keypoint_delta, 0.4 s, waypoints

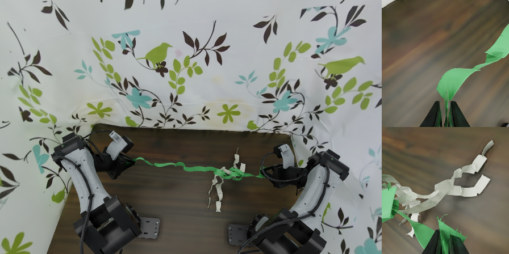R 276 717 281, -54 73 42, 83 41 38, 9. L -204 712 313, 59 73 35, 68 -20 -71, 10. Camera 898, 1 84 55, 100 -2 0

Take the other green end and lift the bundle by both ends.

R484456487553533506541518496 L511461490453529512462521496
